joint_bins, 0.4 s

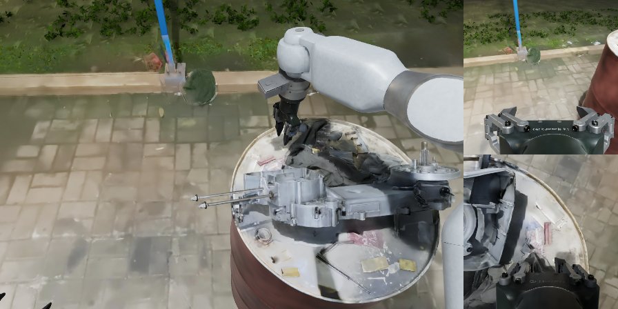R joints -127 -81 62 56 58 -6 -72, 619 -169 111, 0 0 -100, 98 22 1, 35. L joints 142 -52 -112 -121 -53 35 51, 303 463 140, 74 -31 -59, -38 -93 2, 102. Camera 82 87 834, 57 -12 -81, -20 -98 0

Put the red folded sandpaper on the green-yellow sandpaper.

112 123 137 118 119 125 129 85 128 128 128 128 128 128 128 255
